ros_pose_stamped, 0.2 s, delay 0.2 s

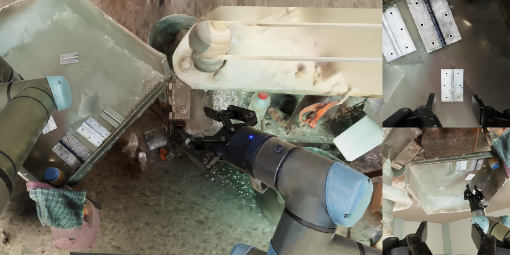R 322 5 376, 53 69 -50, -75 66 11, 66. L 467 483 71, 0 0 -100, -49 87 0, 56. Camera 80 -1 990, 36 2 -93, 3 -100 -1
right_pose: {position: {x: 0.3220, y: 0.0053, z: 0.3761}, orientation: {x: -0.331, y: 0.801, z: 0.250, w: 0.432}}
right_gripper: {position: 0.0664}
left_pose: {position: {x: 0.4668, y: 0.4829, z: 0.0712}, orientation: {x: 0.256, y: -0.967, z: -0.002, w: 0.000}}
left_gripper: {position: 0.0557}

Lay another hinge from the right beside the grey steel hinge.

right_pose: {position: {x: 0.3222, y: 0.0053, z: 0.3761}, orientation: {x: -0.331, y: 0.801, z: 0.250, w: 0.432}}
right_gripper: {position: 0.0662}
left_pose: {position: {x: 0.4649, y: 0.4861, z: 0.0611}, orientation: {x: 0.256, y: -0.967, z: -0.002, w: 0.001}}
left_gripper: {position: 0.0558}
